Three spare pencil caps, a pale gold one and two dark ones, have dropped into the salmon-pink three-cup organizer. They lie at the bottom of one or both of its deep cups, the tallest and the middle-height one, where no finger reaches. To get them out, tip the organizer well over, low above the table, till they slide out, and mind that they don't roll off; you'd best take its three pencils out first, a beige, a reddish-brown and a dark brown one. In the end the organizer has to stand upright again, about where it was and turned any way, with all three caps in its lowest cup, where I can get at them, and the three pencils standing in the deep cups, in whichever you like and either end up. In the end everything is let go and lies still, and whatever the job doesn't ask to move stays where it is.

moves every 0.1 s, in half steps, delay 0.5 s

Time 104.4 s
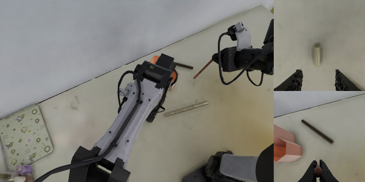C565 R563639341454572552588530536007 L509665301498600498553503585041

L501496503
L501496503
L501496503
L501496503
L501496503
L504522500
L508548497503498499500
L508562497
L512556507508496497500
L517534522513496494500
L517524524513496494500
L514518520510496495500
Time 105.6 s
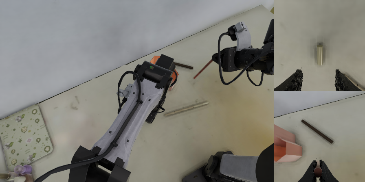C565 R563639341454572552588530536007 L508670298496600494553507585041

L512518513508498497500
L511520511505498498500
L510522508505498498500
L508520507505498498493
L509518505503498499493
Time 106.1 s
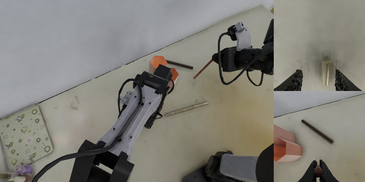C565 R563639341454572552588530536007 L509676299497600496552505585041

L508512507
L509510510
L509510510
L509510510
L508508507
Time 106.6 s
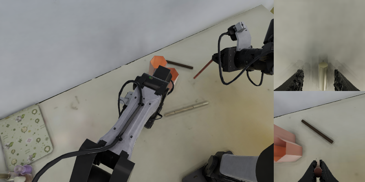C565 R563639341454572552588530536007 L509677299497600496552505585035

L508506507
L506506507504498500465
L506506507504500500465
L503504499500500500487
L500504494499502502491
L500504496499502502491
